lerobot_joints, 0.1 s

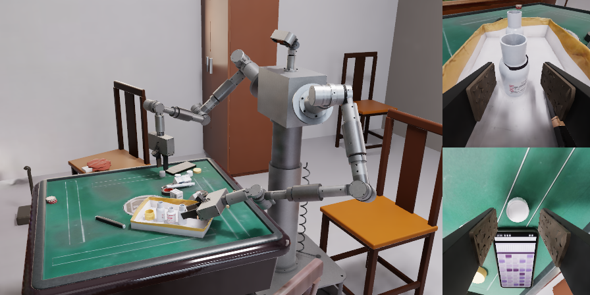R joints 136 -89 -92 -75 28 113 0, 495 -259 51, -1 0 -100, 43 -90 0, 43. L joints 84 75 -51 -96 24 14 -60, 510 239 53, 73 -54 -42, -59 -81 0, 47. Camera 902 1674 862, -33 -88 -34, -94 35 0
{"right_j1.pos": 136.1, "right_j2.pos": -89.4, "right_j3.pos": -91.6, "right_j4.pos": -74.9, "right_j5.pos": 27.5, "right_j6.pos": 113.1, "right_j7.pos": 0.4, "right_grip.pos": 55, "left_j1.pos": 84.4, "left_j2.pos": 75.4, "left_j3.pos": -51.4, "left_j4.pos": -96.3, "left_j5.pos": 24.1, "left_j6.pos": 14.2, "left_j7.pos": -59.6, "left_grip.pos": 61}

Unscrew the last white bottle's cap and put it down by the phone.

{"right_j1.pos": 138.4, "right_j2.pos": -88.5, "right_j3.pos": -89.9, "right_j4.pos": -77.4, "right_j5.pos": 28.6, "right_j6.pos": 117.7, "right_j7.pos": 1.1, "right_grip.pos": 55, "left_j1.pos": 87.7, "left_j2.pos": 70.7, "left_j3.pos": -51.5, "left_j4.pos": -103.5, "left_j5.pos": 22.9, "left_j6.pos": 16.9, "left_j7.pos": -60.1, "left_grip.pos": 61}
